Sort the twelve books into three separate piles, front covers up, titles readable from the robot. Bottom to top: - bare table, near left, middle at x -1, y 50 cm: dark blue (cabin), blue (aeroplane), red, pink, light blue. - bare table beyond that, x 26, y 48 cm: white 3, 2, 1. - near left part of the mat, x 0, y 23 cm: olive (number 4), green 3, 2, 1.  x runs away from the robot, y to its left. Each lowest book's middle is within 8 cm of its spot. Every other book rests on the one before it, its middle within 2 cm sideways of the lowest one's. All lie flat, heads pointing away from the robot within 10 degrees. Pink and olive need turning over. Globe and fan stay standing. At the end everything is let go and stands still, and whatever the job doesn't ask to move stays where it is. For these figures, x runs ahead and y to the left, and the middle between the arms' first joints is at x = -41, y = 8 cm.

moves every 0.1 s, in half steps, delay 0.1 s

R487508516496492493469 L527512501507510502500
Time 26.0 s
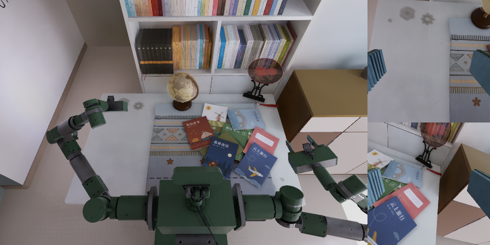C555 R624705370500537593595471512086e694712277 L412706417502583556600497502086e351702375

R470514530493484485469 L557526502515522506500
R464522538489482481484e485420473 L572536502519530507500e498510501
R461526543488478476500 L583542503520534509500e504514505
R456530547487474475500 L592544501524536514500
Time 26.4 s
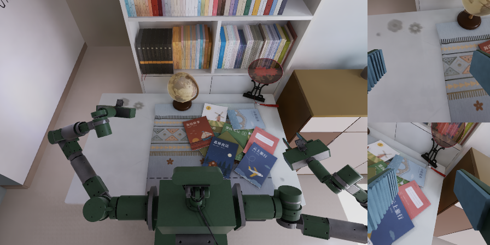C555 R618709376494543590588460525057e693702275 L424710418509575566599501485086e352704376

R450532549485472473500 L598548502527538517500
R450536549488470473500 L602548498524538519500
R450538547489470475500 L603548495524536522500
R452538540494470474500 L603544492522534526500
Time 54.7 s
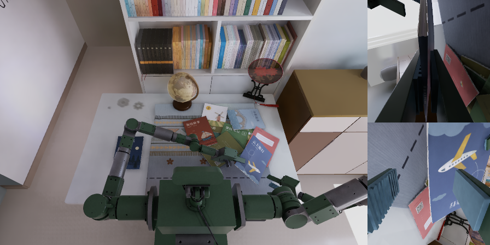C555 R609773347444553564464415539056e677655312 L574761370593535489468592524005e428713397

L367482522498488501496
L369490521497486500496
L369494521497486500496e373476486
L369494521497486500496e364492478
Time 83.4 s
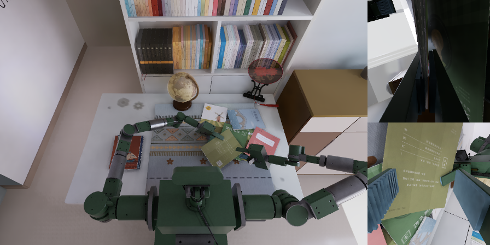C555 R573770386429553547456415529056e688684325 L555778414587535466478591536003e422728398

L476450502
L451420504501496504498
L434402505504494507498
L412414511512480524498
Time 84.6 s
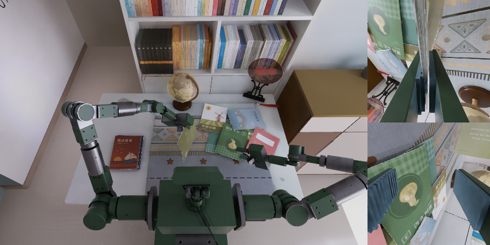C555 R573770386429553547456415529056e688684325 L500748416543587523411538524003e413639358

L398474502528474555498
L413490502525478558498
L428500501523482559498
L446512498520488559498
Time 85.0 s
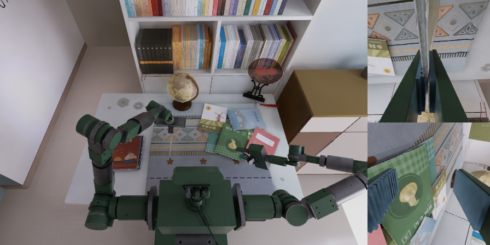C555 R573770386429553547456415529056e688684325 L479745417498590544401494508003e445629329

L463522497515492558498
L478532495509494558498e557548544
L492540494505496559498e502540618
L505550493499500558498
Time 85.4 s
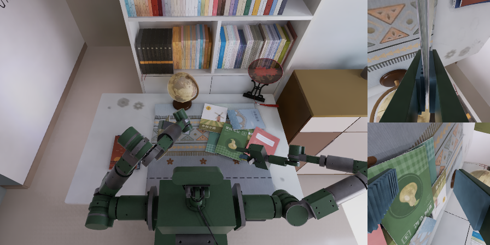C555 R573770386429553547456415529056e688684325 L471750416453572552415447496003e468644331

L509554492498500557498
L511558491496500555498e490640691
L512562490495498554498e488684682
L509568489495498544498
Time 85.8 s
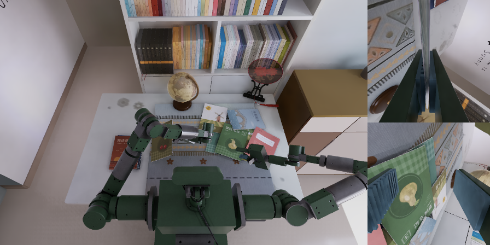C555 R573770386429553547456415529056e688684325 L473759415430549551441420495003e468664361

L508570488495498535498
L506572492497500521498e498646557
L506580495497500505498
L512564495
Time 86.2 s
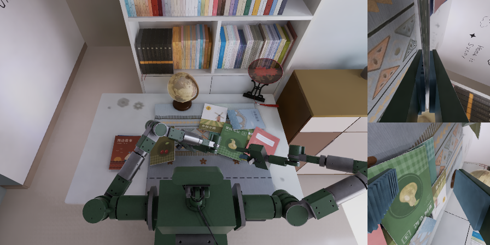C555 R573770386429553547456415529056e688684325 L474774414420534550458409496003e467697380

L519548497
L509526498498500501540
L497508497498500501540
L494500499498500501540
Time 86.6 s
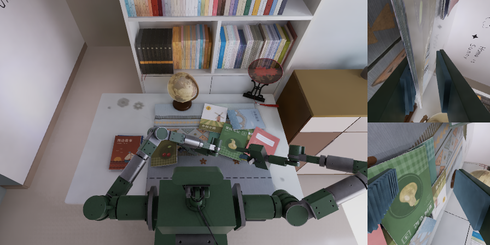C555 R573770386429553547456415529056e688684325 L476782414420534549459409496027e467710382

L493500501500500500540
L494500499500500500533
L494500499498500501514
hold
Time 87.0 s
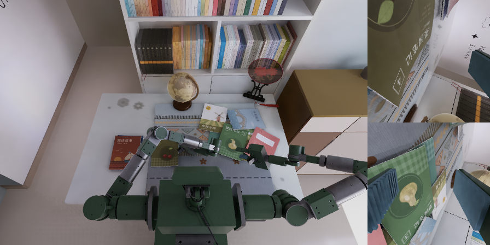C555 R573770386429553547456415529056e688683325 L475782414420534549459409497085e467709383

hold
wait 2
R507476502 L525500502501500486500
R514454501500502500500 L552502503503500472500
R556460508502506499500 L566500505502500467500
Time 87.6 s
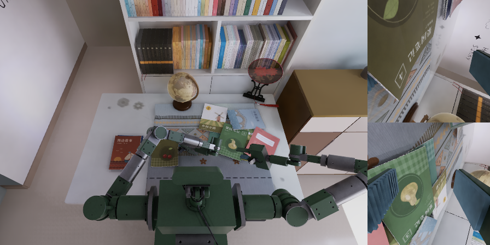C555 R574767386429553547456415529056e686678323 L479782414422539549454411497086e466708383

R594476510502510499500 L572498505502500465500
R614496515502512499500 L552464506503502472500
R618514514502510499500 L532430504500502482500
R618524511502510499500e490478472 L519436507501502470500
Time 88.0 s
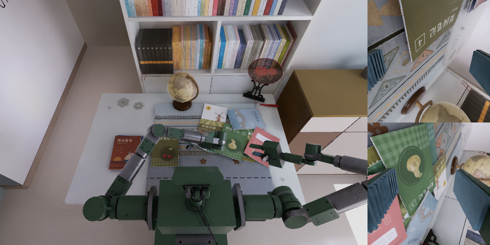C555 R594764388433553552458415532056e681662311 L492777415434555550434425496086e464702383

R617528509500510500500e496488485 L512454508503502456500
R600544510498510501500 L507458512505502444500
R585560508500508500500 L507458512507504434500
R549560503 L522460513511506429500e370450525
